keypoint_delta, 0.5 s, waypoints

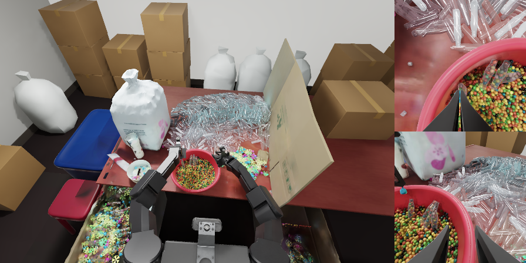R 114 1022 730, -61 32 73, 77 0 64, 31. L -119 1057 746, 9 89 44, 100 -8 -4, 1. Camera 1206, 0 74 68, 100 0 0

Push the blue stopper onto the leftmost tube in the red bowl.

R502500500495500496502500502 L510512503486498508495495507
